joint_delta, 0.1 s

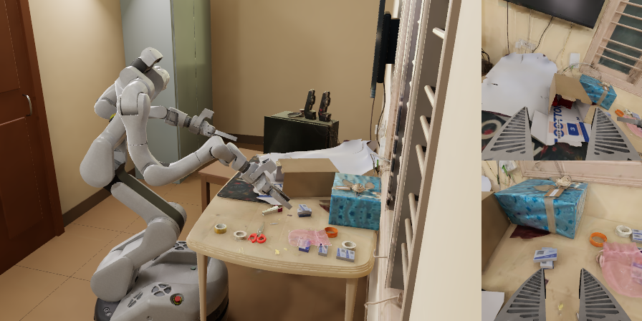R joints -46 -7 -11 -118 26 -71 -22, 618 -136 87, 74 8 -67, 11 -99 0, 64. L joints 125 -15 -9 -165 -18 23 -12, 351 251 246, 95 -3 -32, 8 -95 30, 119. Camera 573 -1834 894, -9 94 -34, 100 9 0

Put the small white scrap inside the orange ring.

R408433539420540514525491 L500500500500500500500499
